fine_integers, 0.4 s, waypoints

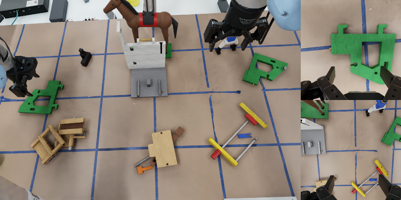R 543 -228 315, 0 1 -100, -1 -100 -1, 87. L 581 517 70, -1 1 -100, -100 8 1, 88. Camera 175 -20 791, 40 4 -91, -2 -100 -5
54278,-22789,31507,-31347,199,29,8703,58139,51749,7044,-21252,23124,143,8752

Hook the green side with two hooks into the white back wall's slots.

54280,-22789,31511,-31347,199,28,8703,58073,51626,1585,-21158,23185,69,4760
